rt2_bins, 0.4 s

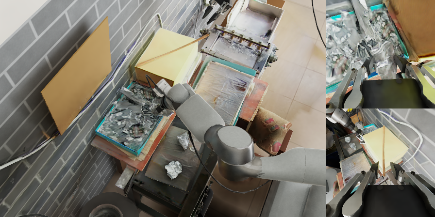R 666 -301 298, 35 57 -74, 85 -53 0, 35. L 701 47 67, 39 -21 -90, -30 -95 9, 58. Camera 338 692 1301, 24 -45 -86, -88 -48 0

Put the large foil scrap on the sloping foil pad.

0 128 128 128 128 128 128 164 95 135 169 125 124 131 211
